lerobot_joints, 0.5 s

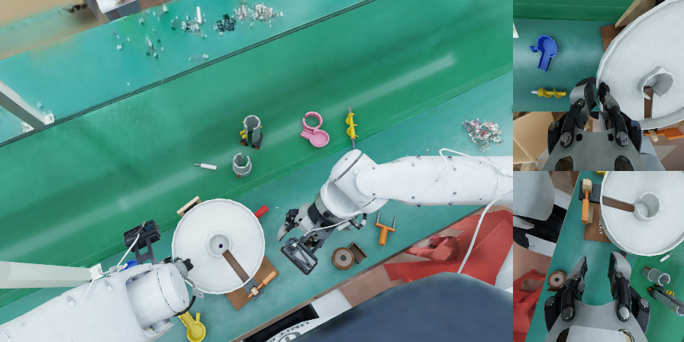R joints -6 -22 -5 -128 -36 -46 34, 253 -99 183, -12 59 -80, 93 36 12, 39. L joints -45 -66 61 -129 -89 33 11, 319 163 150, 26 -2 -97, 3 -100 3, 5. Camera 216 4 910, 29 -14 -95, -44 -90 0
{"right_j1.pos": -5.8, "right_j2.pos": -21.5, "right_j3.pos": -4.8, "right_j4.pos": -127.7, "right_j5.pos": -36.2, "right_j6.pos": -46.4, "right_j7.pos": 33.9, "right_grip.pos": 32, "left_j1.pos": -44.9, "left_j2.pos": -66.4, "left_j3.pos": 61.1, "left_j4.pos": -129.2, "left_j5.pos": -89.0, "left_j6.pos": 32.9, "left_j7.pos": 11.4, "left_grip.pos": 4}

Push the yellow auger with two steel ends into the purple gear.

{"right_j1.pos": 1.1, "right_j2.pos": -23.3, "right_j3.pos": -11.5, "right_j4.pos": -117.3, "right_j5.pos": -51.7, "right_j6.pos": -57.2, "right_j7.pos": 18.9, "right_grip.pos": 49, "left_j1.pos": -44.9, "left_j2.pos": -66.4, "left_j3.pos": 61.1, "left_j4.pos": -129.1, "left_j5.pos": -89.0, "left_j6.pos": 32.9, "left_j7.pos": 11.4, "left_grip.pos": 0}
